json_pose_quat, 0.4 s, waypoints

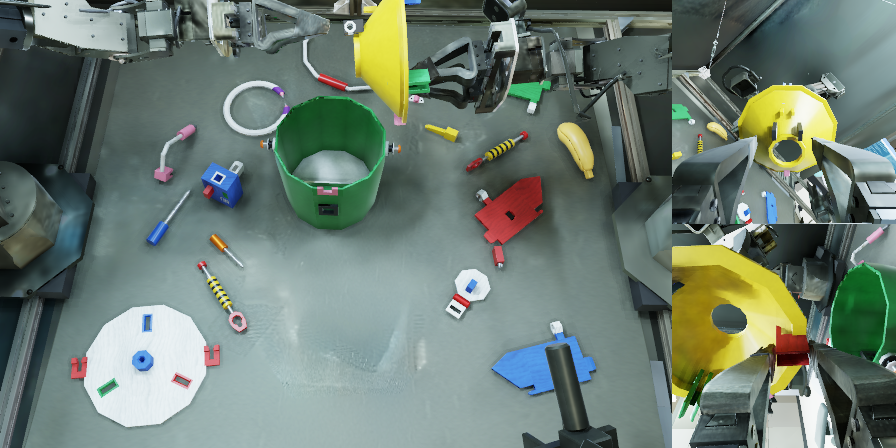R 113 -71 229, -7 100 -6, 16 -4 -99, 24. L 127 39 304, 8 -100 4, -62 -2 78, 53. Camera -374 3 836, 44 2 -90, 3 -100 -1
{"right": {"position": [0.113, -0.071, 0.229], "rotation": [0.687, -0.722, -0.081, -0.031], "gripper": 0.024}, "left": {"position": [0.127, 0.039, 0.304], "rotation": [0.672, 0.661, -0.201, 0.265], "gripper": 0.053}}

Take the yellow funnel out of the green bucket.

{"right": {"gripper": 0.000}, "left": {"position": [0.128, 0.005, 0.306], "rotation": [0.674, 0.658, -0.201, 0.267]}}
